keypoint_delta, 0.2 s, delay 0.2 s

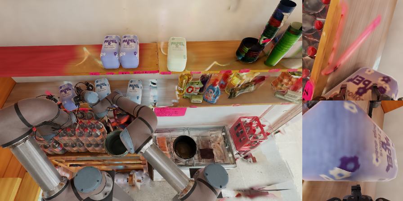R -564 1028 776, -61 58 53, -27 -79 55, 0. L -693 1024 710, -1 57 82, -27 -79 55, 41. Camera 1096, -1 82 57, 100 1 0

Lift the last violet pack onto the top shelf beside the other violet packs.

R495503500500501500500501500 L502503505501503497499496502
